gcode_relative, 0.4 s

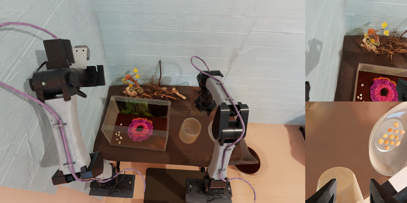R 352 -230 135, -17 -19 -97, -58 -77 26, 35. L 300 287 457, 72 7 -69, 11 -99 1, 90. Camera -101 28 914, 55 3 -84, 6 -100 0

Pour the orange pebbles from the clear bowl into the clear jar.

T1 G91 G1 X-1.8 Y-13.8 Z-15.5 A-1.1 B0.5 C-4.0 S35.0
